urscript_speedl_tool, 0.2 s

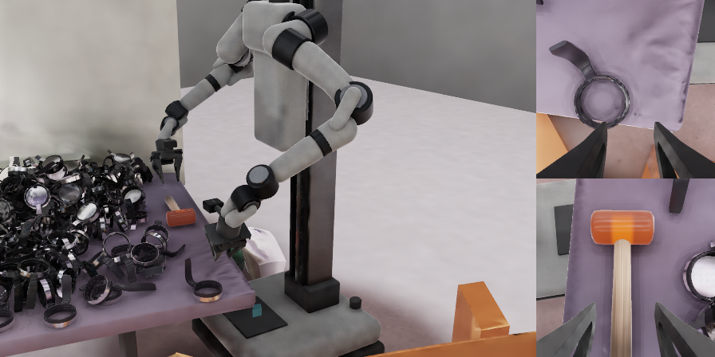R -323 711 1945, 21 79 -57, -93 -1 -36, 47. L -115 716 1408, -20 91 37, 87 0 49, 36. Base. Camera 827, 0 34 94, 100 0 0

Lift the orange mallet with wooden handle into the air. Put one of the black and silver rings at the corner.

speedl(in_tool([-0.001, -0.031, 0.035, 0.07, 0.04, 0.04]), a=5) # right
rq_move(118) # right
speedl(in_tool([-0.004, 0.000, 0.009, 0.00, 0.00, 0.00]), a=5) # left
rq_move(153) # left
set_base([0.000, 0.000, 0.00])
